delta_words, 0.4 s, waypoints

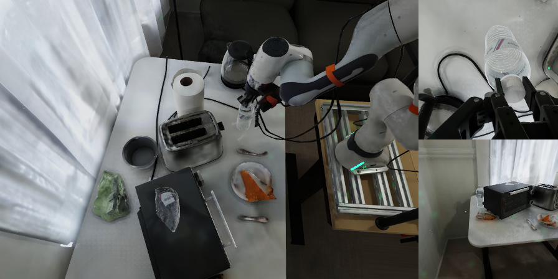R 166 888 609, -7 99 13, -80 2 -60, 27. Camera 1099, 1 89 45, 100 -1 0

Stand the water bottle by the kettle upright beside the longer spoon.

R right 15 up 3 near 26 cw 1 tipleft 1 close 27
